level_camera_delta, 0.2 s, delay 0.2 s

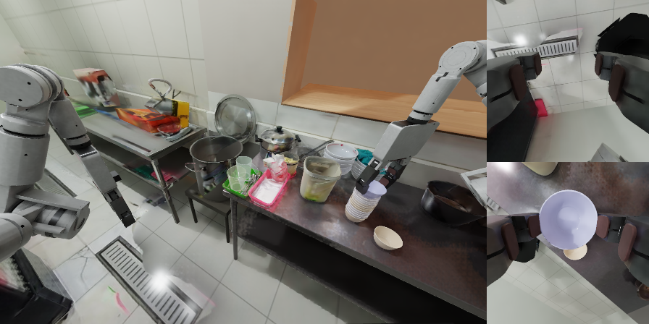R 523 472 479, 0 100 1, 97 0 23, 83. L -441 522 382, 3 100 -7, 76 -7 -65, 102. Base. Camera 673, 1 59 81, 100 -1 0

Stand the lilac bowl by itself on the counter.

R503483491500500500499 L500500500 B500500500
